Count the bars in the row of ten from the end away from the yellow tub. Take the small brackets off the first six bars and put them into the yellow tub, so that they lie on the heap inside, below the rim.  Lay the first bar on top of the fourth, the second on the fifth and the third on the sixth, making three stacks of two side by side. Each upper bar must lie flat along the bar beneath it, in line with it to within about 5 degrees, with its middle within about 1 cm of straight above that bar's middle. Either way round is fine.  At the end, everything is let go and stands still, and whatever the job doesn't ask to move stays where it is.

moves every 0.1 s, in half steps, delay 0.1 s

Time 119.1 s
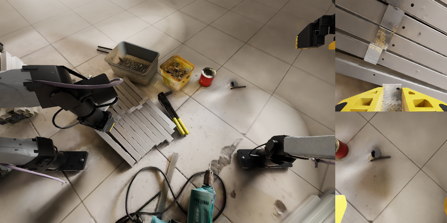C562 R612556341499587549600498506094 L447615300501600501594500467016

L547466558515520491500
L549464561515520489500
L552462567515520489500
L563460580519522488500
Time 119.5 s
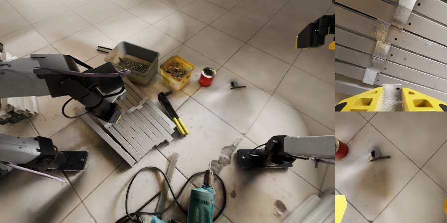C562 R612556341499587549600498506094 L454612308504600507591499458016

L549466563515518491500
L549466563515520491500
L552462567515520489500
L563458580519522488500
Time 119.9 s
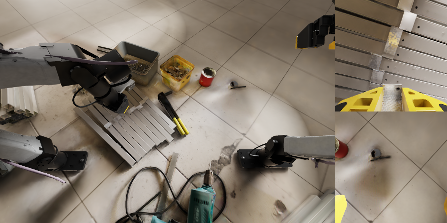C562 R612556341499587549600498506094 L462608318510599513586498450016

L549464563515518491500
L549464561515520491500
L552462567515520489500
L563458580519522488500
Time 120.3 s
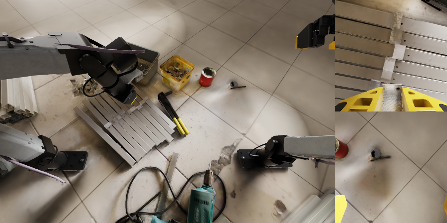C562 R612556341499587549600498506094 L470604327515597519582498442016

L549464561515518489500
L549466559515520489500
L554464565515524489500
L565460578519526486500
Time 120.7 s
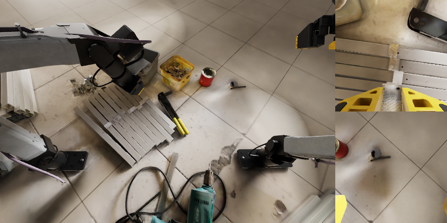C562 R612556341499587549600498506094 L477601336521595525577500436016

L549468557515522489500
L550472551511518489500
L559470557509516489500
L570470570511514487500
